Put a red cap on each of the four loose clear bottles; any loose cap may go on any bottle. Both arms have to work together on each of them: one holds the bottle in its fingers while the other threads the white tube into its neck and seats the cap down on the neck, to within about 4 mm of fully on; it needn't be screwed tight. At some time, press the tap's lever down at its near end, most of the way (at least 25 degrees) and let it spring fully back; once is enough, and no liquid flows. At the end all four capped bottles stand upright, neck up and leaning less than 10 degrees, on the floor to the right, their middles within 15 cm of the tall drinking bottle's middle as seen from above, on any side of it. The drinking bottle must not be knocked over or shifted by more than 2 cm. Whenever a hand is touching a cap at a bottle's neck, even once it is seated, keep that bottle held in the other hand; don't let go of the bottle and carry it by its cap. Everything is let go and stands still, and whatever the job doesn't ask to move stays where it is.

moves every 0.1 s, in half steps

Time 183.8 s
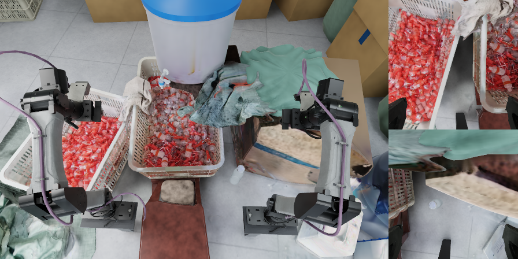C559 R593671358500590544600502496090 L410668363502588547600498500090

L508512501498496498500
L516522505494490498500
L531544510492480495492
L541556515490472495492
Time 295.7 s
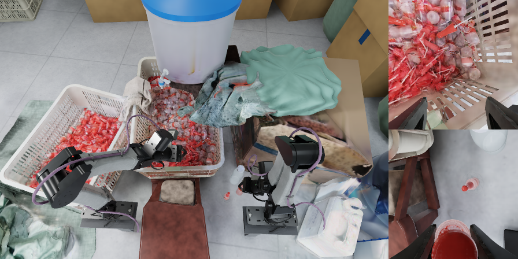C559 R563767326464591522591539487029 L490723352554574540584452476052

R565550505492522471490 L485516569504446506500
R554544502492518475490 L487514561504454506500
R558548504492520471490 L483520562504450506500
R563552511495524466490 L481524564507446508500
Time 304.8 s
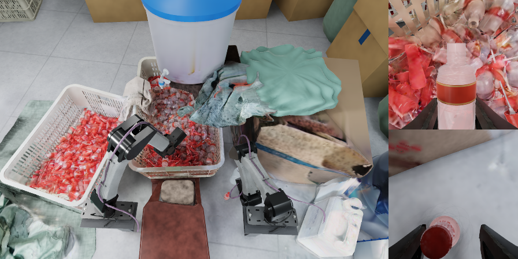C559 R591816340544576547574499433047 L464762382475580555563470571029

R496410522 L541442487517548487490
R497410518504502500500 L541444491517544489490
R506414504498502494500 L543442491519542488490
R515418491491504489500 L543440491519540488490
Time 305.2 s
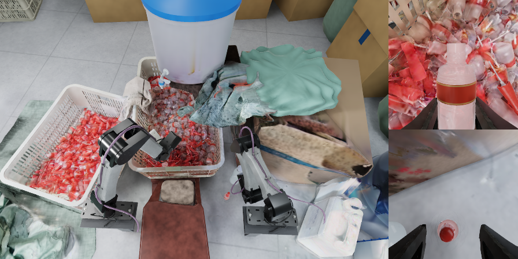C559 R590802341545576546574497433047 L466758378488578562576467556029

R524420476483506485500 L541440489519540487490
R523444480487506487500 L538448497517530489490
R532450467481506481500 L540446495519532488490
R538452453474506478500 L543440491519536487490
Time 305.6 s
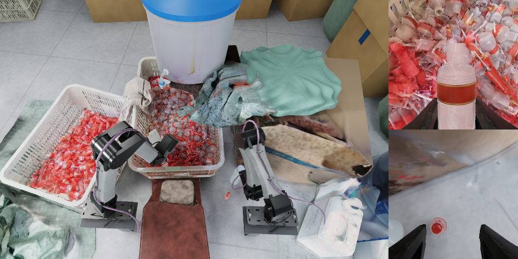C559 R592792338549578540573489433047 L468754375499575566582463543029

R542448447470506476500 L541438485519538487490
R544434446466502471500 L551428484523544484490
R544428442459498467500 L561420483525548484490
R535416455457488465500 L568414477527554482490
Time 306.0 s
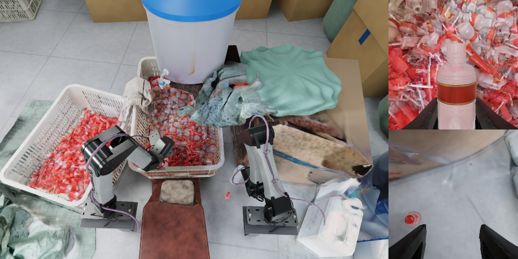C559 R597782332556577529571473435047 L472748371514572568588459524029

R525412466455480463500 L572408476529556482490
R508420493460472469500 L571414479529552482490
R495428508464468473500 L568420477527548482490
R487436517468466474500 L562426477525544482490
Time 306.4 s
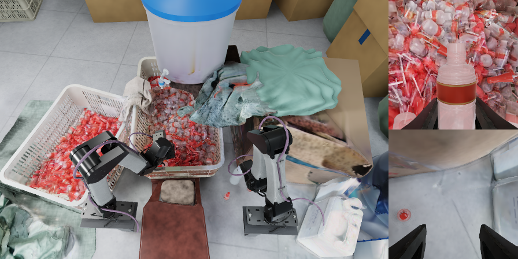C559 R596769334560575527575459448047 L479740367533565568589454500029

R480438526474466478500 L558428475523542482490
R474438530479468482500 L558428473523540482490
R469436540485468485500 L558428471523540482490
R476450532489476487500 L548438476519532485490
